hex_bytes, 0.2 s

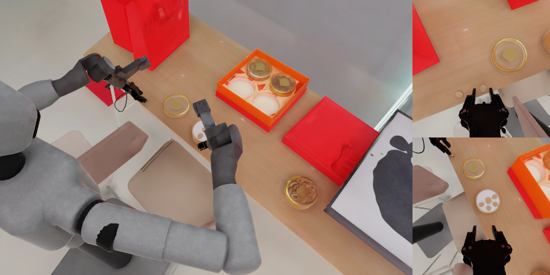R 5 976 560, -13 89 44, 93 -4 36, 46. L -288 1060 849, 40 89 21, 47 0 -88, 39. Camera 1096, 0 86 51, 100 0 0

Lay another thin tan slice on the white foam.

76F80879A78D8838F14898027FB7FB8057FC805761
